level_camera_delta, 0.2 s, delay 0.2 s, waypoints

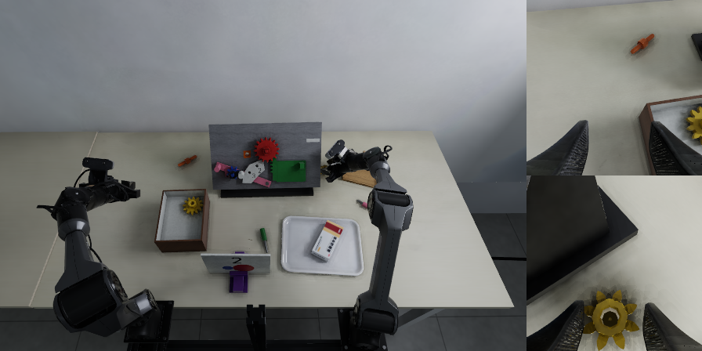R 229 997 712, -53 74 41, 61 0 79, 46. L -415 791 506, 10 70 70, 99 0 -14, 47. Camera 1030, -1 83 56, 100 1 0

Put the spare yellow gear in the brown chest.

R498504499498499501501 L500500500500500500501
